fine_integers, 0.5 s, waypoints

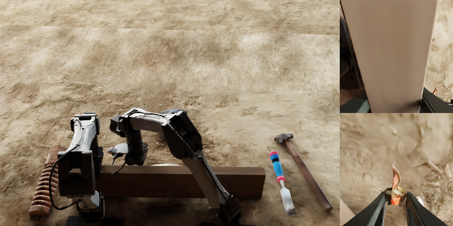R 261 106 32, -6 -8 -100, 99 -15 -4, 31. L 147 249 115, -2 1 -100, 100 4 -2, 40. Camera -841 -82 1266, 76 5 -65, 6 -100 0
26108,10582,3246,23551,20385,-1461,3096,14708,24941,11548,-21644,-22519,119,4008

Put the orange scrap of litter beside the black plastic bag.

27013,11797,5600,23724,20536,-298,2485,14711,24941,11549,-21637,-22512,109,0
